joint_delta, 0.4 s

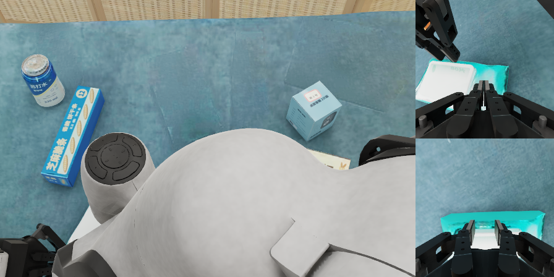R joints 46 13 -1 -146 12 167 109, 346 88 55, 6 13 -99, -86 51 1, 30. L joints 31 4 -23 -166 -83 138 153, 293 178 42, 14 -67 -73, -90 22 -37, 1. Camera 98 -46 845, 47 -3 -88, -6 -100 0

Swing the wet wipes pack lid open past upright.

R444468563494597513417501 L500512501499498518510499
